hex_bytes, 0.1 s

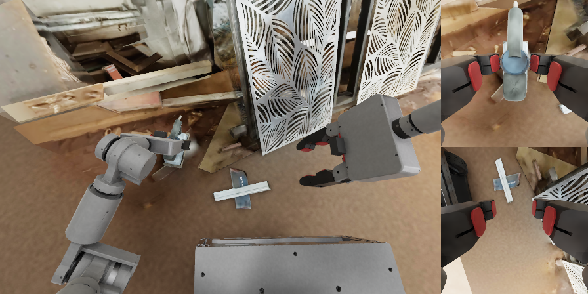R 304 595 161, -21 98 2, 7 0 100, 106. L -205 788 317, 8 91 40, 98 1 -21, 59. Camera 941, 2 94 35, 100 -2 0

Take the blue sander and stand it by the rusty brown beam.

80080080080080080000C78A7F79407FE7D37F88D4
